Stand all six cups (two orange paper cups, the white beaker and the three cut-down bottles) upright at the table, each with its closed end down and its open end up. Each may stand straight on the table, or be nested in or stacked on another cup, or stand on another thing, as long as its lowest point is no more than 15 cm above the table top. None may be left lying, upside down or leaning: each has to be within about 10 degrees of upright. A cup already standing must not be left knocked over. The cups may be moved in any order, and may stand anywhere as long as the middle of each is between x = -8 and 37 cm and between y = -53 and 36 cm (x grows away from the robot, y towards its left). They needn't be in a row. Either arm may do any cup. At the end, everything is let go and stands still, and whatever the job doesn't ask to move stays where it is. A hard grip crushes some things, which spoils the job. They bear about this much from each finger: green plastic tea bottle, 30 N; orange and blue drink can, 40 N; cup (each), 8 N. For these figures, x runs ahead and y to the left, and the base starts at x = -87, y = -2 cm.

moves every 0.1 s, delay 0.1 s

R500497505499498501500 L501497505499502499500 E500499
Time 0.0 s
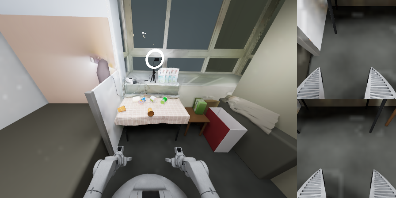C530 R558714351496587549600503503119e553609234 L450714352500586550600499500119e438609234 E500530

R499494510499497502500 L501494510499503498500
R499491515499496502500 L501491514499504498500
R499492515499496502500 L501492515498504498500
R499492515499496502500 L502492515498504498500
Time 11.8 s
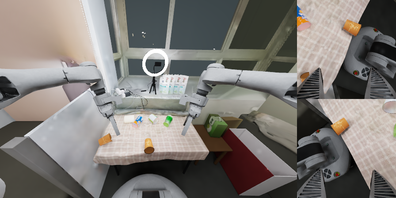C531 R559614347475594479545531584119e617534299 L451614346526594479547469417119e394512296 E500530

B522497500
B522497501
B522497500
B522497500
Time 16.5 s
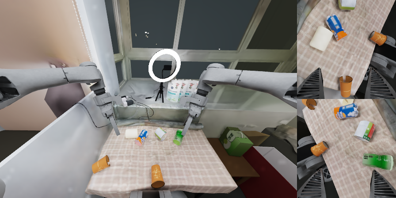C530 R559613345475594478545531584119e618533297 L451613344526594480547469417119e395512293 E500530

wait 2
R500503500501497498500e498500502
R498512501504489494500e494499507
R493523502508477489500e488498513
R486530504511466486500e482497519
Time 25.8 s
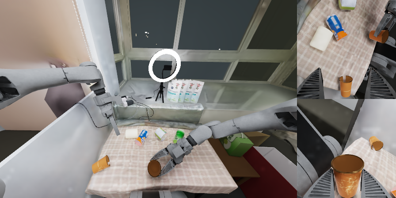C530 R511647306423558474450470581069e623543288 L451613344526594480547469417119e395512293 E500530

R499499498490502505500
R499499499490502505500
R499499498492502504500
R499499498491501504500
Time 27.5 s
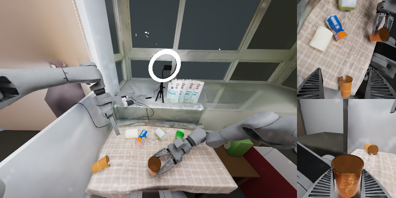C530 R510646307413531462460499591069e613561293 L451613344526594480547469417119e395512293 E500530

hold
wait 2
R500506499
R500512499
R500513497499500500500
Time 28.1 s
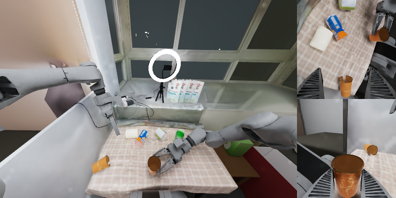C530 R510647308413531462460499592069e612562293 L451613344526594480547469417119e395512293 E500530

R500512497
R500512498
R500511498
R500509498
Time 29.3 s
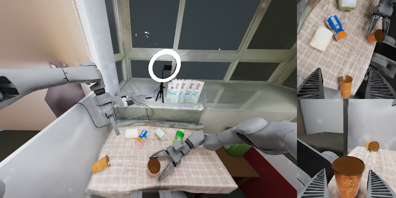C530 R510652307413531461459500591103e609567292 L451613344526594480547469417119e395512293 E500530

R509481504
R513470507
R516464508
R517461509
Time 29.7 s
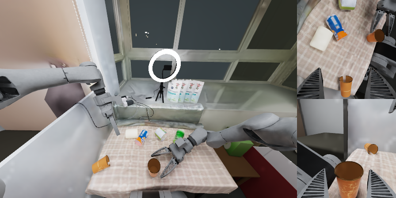C530 R513644308413531461459500591103e614561291 L451613344526594480547469417119e395512293 E500530

R517460510
R503462525502508498513
R489463541504516496513
R484461547506518496507
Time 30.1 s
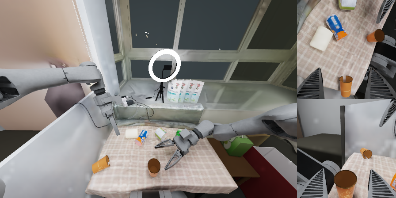C530 R516630315411533468466500594111e621549288 L451613344526594480547469417119e395512293 E500530

R484460548507518496500
R491474529504511497500
R497488511502503499500
R500498502
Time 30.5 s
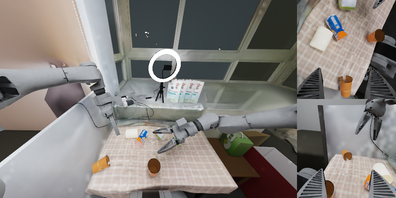C530 R511619328409539487484496599114e627538282 L451613344526594479547469417119e395512293 E500530

hold
hold
R498499505500502501500e500501500
R492498517499507501500e500504499
R485498532497514502500e500508498
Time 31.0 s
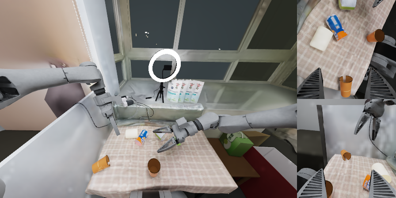C530 R511618330408539489486495599114e627539282 L451613344526594479547469417119e395512293 E500530

R482501544495520502500e500511496
R485505551493524501500e500514495
R492511555491527499500e501515493
R502520552490528497500e501515492
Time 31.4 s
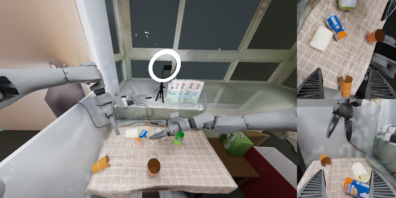C530 R504617351408537515516501599114e627542280 L451613344526594479547469417119e395512293 E500530

R512528544489528495500e501515491
R521534534488527493500e502515489
R529539521488525491500e502513488
R535542507488522489500e502511488
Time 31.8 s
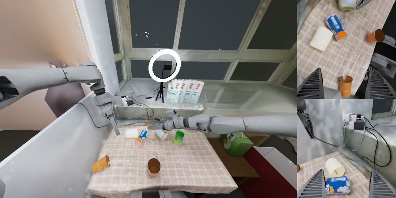C530 R510626372424548544554509584114e627548277 L451613344526594479547469417119e395512293 E500530

R536538498489518488500e502509489
R535533491491514488500e502508490
R531529486492510489500e502506491
R524522485494507491500e502504493
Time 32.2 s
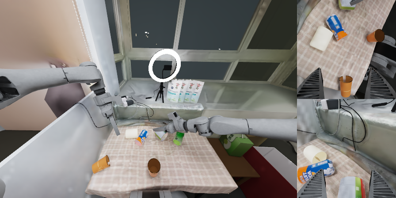C530 R524638374446564554574507567114e628551274 L451613344526594479547469417119e395512293 E500530

R515514489496504495500e501502495
R506507493498502498500e501501497
R501503497
R499502498
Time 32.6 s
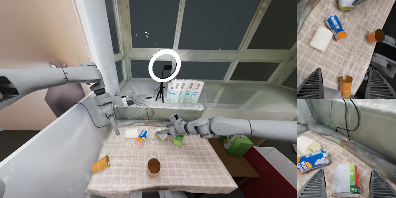C530 R530642371453570554578504562114e629552272 L451613344526594479547469417119e395512293 E500530

R499502498
R499501498
R499501498
hold
hold
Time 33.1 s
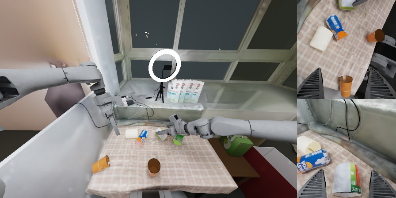C530 R529643371453570554578505562114e629552272 L451613344526594479547469417119e395512293 E500530

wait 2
R500504500
R500508500
R500510501
R499511500500499499500
R499510500
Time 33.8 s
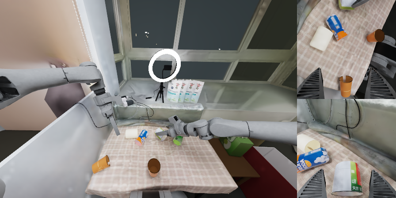C530 R529645371453570554578505562114e628553273 L451613344526594479547469417119e395512293 E500530

R499508499
R499508499
R499507500501500499500
R499507500
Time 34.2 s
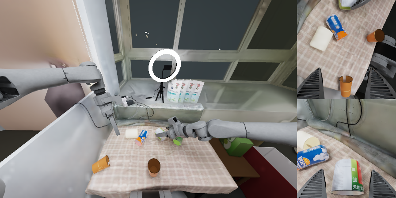C530 R529649370454571553578504563114e627554274 L451613344526594479547469417119e395512293 E500530

R499507500
R500506501
R500505501
R500505500500499499500
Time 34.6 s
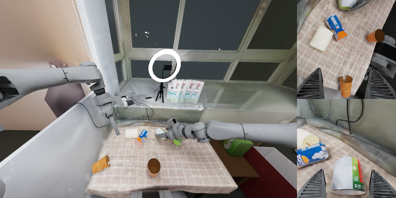C530 R529651370454571554578503563114e627555274 L451613344526594479547469417119e395512293 E500530

R500505500
R501505500
R500505499
R500504499
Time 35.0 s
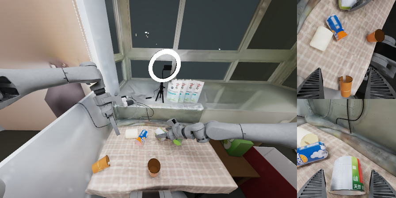C530 R529652371455571553578502563114e626555275 L451613344526594479547469417119e395512293 E500530

R500503500500500500482e500496503
R500503500501500500482e500496503
R499496507502500501492
R499497506
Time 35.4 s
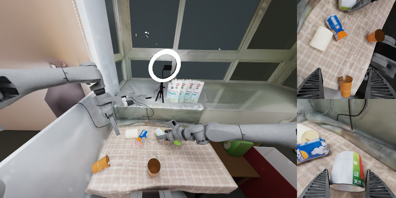C530 R529655369455572553578503563094e626555276 L451613344526594480547469417119e395512293 E500530

R500500503
R499501501
R499502501
R499503500
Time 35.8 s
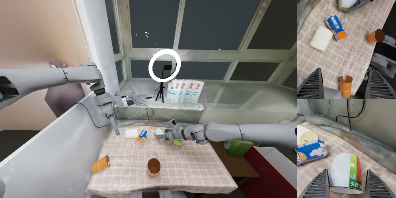C530 R529655370455571553578502563095e626555276 L451613344526594480547469417119e395512293 E500530

R500504500
R500503500
hold
hold
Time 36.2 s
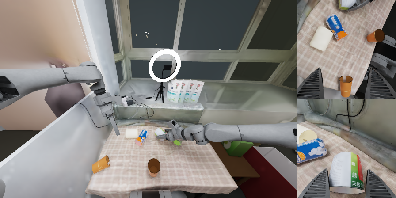C530 R529656370455571553578502563095e626555276 L451613344526594480547469417119e395512293 E500530

hold
hold
hold
R500500500500500500489
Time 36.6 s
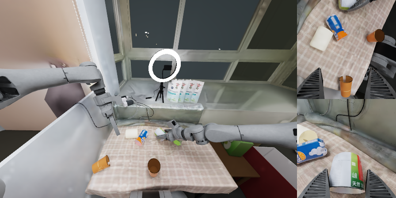C530 R529656370454571553578502563095e626555276 L451613344526594480547469417119e395512293 E500530

R500500500500500500489
R500500500500500500494
hold
hold
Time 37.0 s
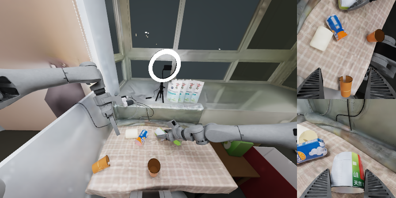C530 R529656370454571553578502563087e626555276 L451613344526594480547469417119e395512293 E500530

hold
R500494500503496496500
R500489500506492492500
R500489501508490489500
R501492502509489487500
R501494501510488487500
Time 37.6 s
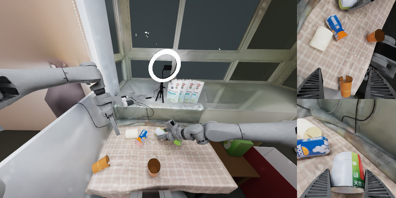C530 R528653370456572554569488571087e626554277 L451613344526594480547469417119e395512293 E500530

R500494502510488487500
R500495502509489487500
R499495503509489487500
R500495502508488486500
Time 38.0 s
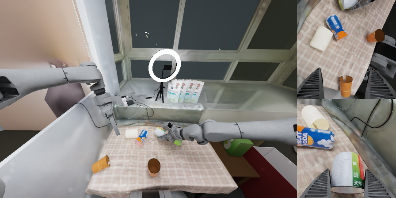C530 R528652370460572557552467579087e625553279 L451613344526594480547469417119e395512293 E500530

R500495502508488486500
R498495502508488487500
R498496502508488487500
R498496502508488486500
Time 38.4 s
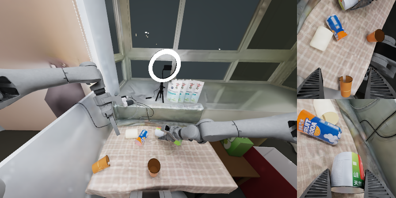C530 R528651370463572559530449581087e624551283 L451613344526594480547469417119e395512293 E500530

R498495502508488486500
R498495502508488486500
R498495503508488486500
R498496503508488486500
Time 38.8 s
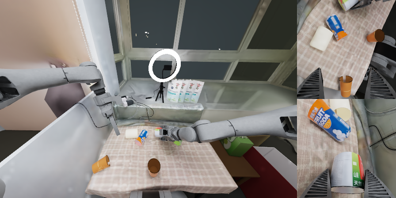C530 R528651370467572561505437578087e622549287 L451613344526594480547469417119e395512293 E500530

R498495503507488486500
R498495503507488486500
R497494505508488486500
R497494504507488486500
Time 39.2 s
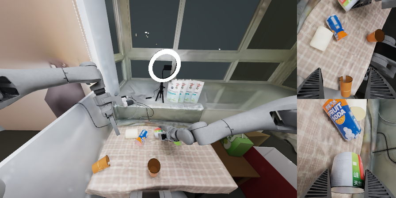C530 R527651370471573562479432570087e618546294 L451613344526594480547469417119e395512293 E500530

R497494504507487486500e484481523
R497493505507487486500
R496492507508488485500
R497493507508488485500
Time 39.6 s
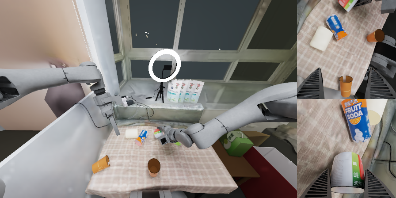C530 R526651370474573564454433558087e612539302 L451613344526594479547469417119e395512293 E500530

R497495504506487485500
R497494505506487485500
R496493507507488486500
R496494505507488486500
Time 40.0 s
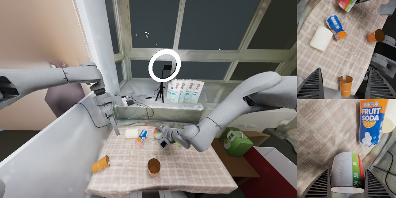C530 R526651370478572565432441543086e602532310 L451613344526594479547469417119e395512293 E500530

R497495505506487485500
R497494505506487485500
R496493506506488485500
R496494505506488485500e457480514
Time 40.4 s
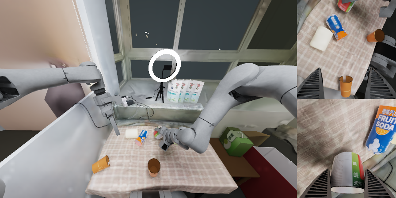C530 R526650370482572567415454526086e590526317 L451613344526594479547469417119e395512293 E500530

R495494505506487485500
R495494505506487485500
R496494505505487484500
R495494505505487484500
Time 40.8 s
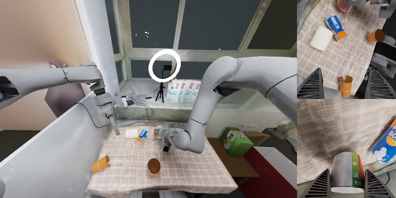C530 R525650370486571569404473508086e573519320 L451613343526594479547469417119e395512293 E500530

R494495504504487485500
R495496502504487485500
R496496502504487485500
R496497502502492491500
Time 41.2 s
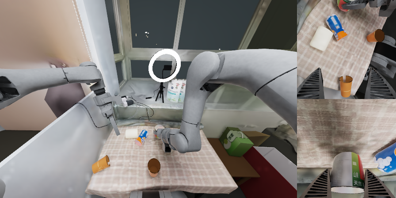C530 R525649371489570570401495490086e558514320 L451613343526594479547469417119e395512293 E500530

R496497502501497497500
R499497502
R499498502
R499497502
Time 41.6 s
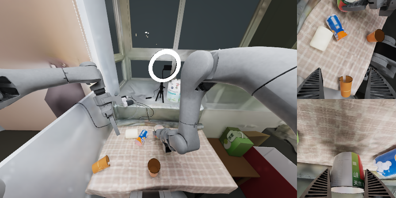C530 R524649371489570570401500485086e552512319 L451613343526594479547469417119e395512293 E500530

R499497502
R500498502
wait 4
R500506500
R500512501
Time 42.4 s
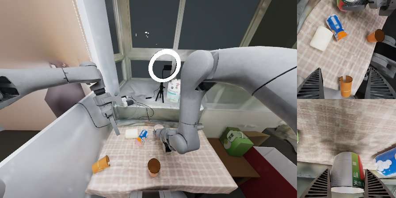C530 R524649372489570571401500485086e552513319 L451613343526594479547469417119e395512293 E500530

R499517500
R498512498
R499511497e508513503
R499511498e511514503
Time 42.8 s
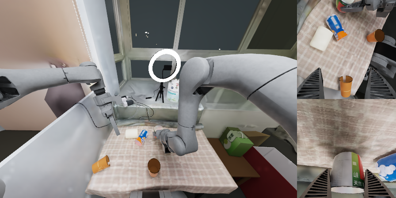C530 R523653372489570571401500485086e552517320 L451613343526594479547469417119e395512293 E500530

R504509499500502500530
R503505499500501500530
R501503499499501500517
R501502499
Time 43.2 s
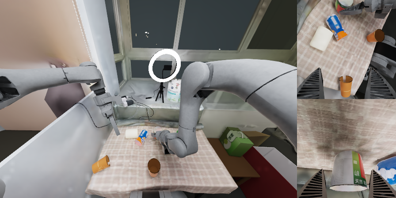C530 R524655372489569571401500485113e554520321 L451613343526594479547469417119e395512293 E500530

R501502498
R501501499
hold
R501492494
R502483490
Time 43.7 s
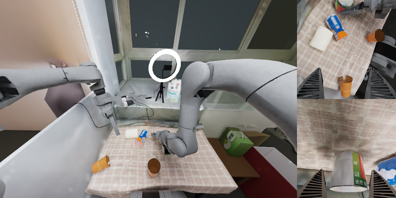C530 R524655371490570571401500486114e555519321 L451613343526594480547469417119e395512293 E500530

R503472488
R503465486
R503462485
R503462486
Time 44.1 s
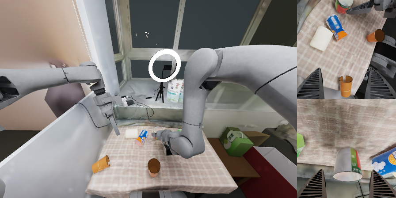C530 R524645365490571570401500486114e556510319 L451613343526594480547469417119e395512293 E500530

R520463499498507500486
R538463513494514499486e544447481
R527475513496510500492e534464486
R506487508499503501500
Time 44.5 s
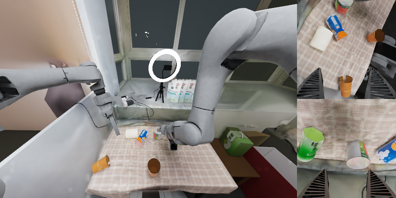C530 R533633364498574567400501496099e563495315 L451613343526594479547469417119e395512293 E500530

R498498501
hold
hold
hold
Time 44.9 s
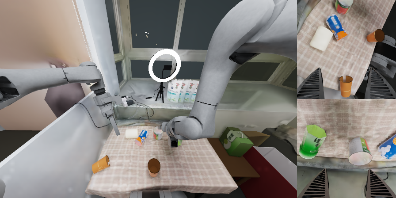C530 R534631365499575567400500498099e567493314 L451613343526594480547469417119e395512293 E500530

R503502503500503502500e507506503
R514509507499512504500e525520507
R533519508498524505500e546539509
R554529504496532506500e559553506
R572538494494536505500e563557497
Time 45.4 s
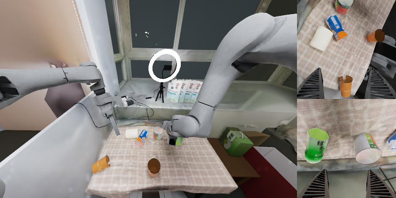C530 R543635369510576565402496520099e578501315 L451613343526594480547469417119e395512293 E500530

R574537485493533503500e554551491
R555528483494523501500e536535490
R525513490497510500500e516517495
R505505497
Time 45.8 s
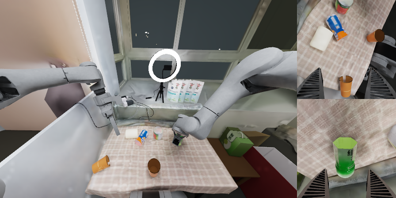C530 R566646365529581551416496554099e596517314 L451613344526594480547469417119e395512293 E500530

hold
hold
hold
hold
hold
